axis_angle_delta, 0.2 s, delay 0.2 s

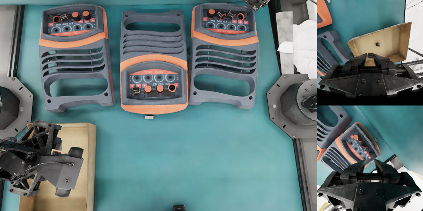R 271 -288 158, 11 10 -99, 73 -68 1, 31. L -139 239 125, 0 -4 -100, -96 27 -1, 18. Camera -128 -12 675, 20 -2 -98, -2 -100 1

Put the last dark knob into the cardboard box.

right position: 0.0 0.0 0.0; rotation: 0.10 -0.06 0.99 0.1; gripper: 3.1
left position: 0.0 0.0 -4.6; rotation: 0.66 0.72 -0.20 0.1; gripper: 0.4
